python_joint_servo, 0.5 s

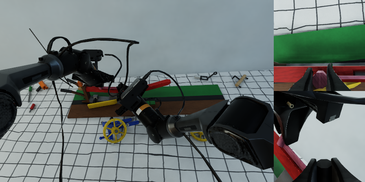R joints 44 134 -77 11 -60 -38, 456 105 122, 81 58 9, 45 -72 53, 15. L joints -13 110 -85 8 36 -13, 487 189 115, 52 -5 -85, -12 -99 -1, 13. Camera -9 26 550, 72 3 -70, 0 -100 -5
right.servo_j([0.775, 2.342, -1.335, 0.187, -1.044, -0.663])
right.gripper.move(0.015)
left.servo_j([-0.232, 1.920, -1.476, 0.131, 0.620, -0.219])
left.gripper.move(0.013)

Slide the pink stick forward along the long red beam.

right.gripper.move(0.000)
left.servo_j([-0.269, 1.929, -1.491, 0.160, 0.631, -0.286])
left.gripper.move(0.000)
